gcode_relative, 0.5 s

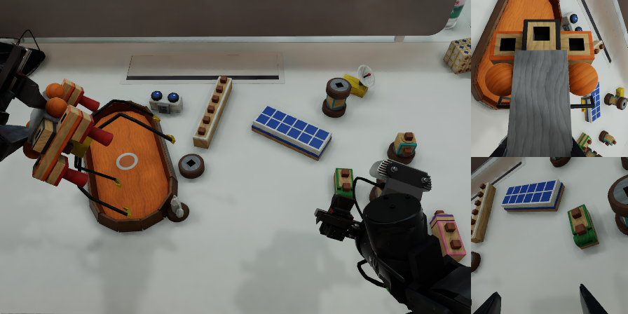R 330 -166 143, 83 10 -54, -14 -91 -38, 57. L 392 274 278, 57 -26 -78, 59 -53 61, 40. Camera -1 3 698, 61 1 -79, 0 -100 -2

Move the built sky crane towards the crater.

T1 G91 G1 X2.4 Y-120.4 Z-30.4 A-13.1 B31.1 C5.0 S56.0
T2 G91 G1 X-1.0 Y97.4 Z-65.5 A35.3 B-0.6 C-14.4 S26.5
